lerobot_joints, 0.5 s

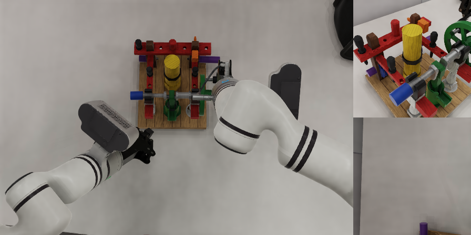R joints 61 110 -129 -79 28 79 157, 444 -42 119, 49 5 -87, -87 -7 -50, 13. L joints -2 -106 127 113 164 55 169, 331 90 86, 53 -37 -76, -58 -82 0, 0. Camera 105 10 1018, 27 3 -96, 10 -99 0
{"right_j1.pos": 61.0, "right_j2.pos": 109.7, "right_j3.pos": -128.9, "right_j4.pos": -78.8, "right_j5.pos": 28.0, "right_j6.pos": 78.7, "right_j7.pos": 157.1, "right_grip.pos": 21, "left_j1.pos": -1.7, "left_j2.pos": -106.0, "left_j3.pos": 126.9, "left_j4.pos": 112.8, "left_j5.pos": 163.5, "left_j6.pos": 55.2, "left_j7.pos": 168.7, "left_grip.pos": 0}

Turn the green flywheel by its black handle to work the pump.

{"right_j1.pos": 59.3, "right_j2.pos": 111.1, "right_j3.pos": -130.8, "right_j4.pos": -77.4, "right_j5.pos": 26.0, "right_j6.pos": 76.4, "right_j7.pos": 157.6, "right_grip.pos": 0, "left_j1.pos": -1.7, "left_j2.pos": -106.0, "left_j3.pos": 126.9, "left_j4.pos": 112.8, "left_j5.pos": 163.5, "left_j6.pos": 55.2, "left_j7.pos": 168.7, "left_grip.pos": 0}
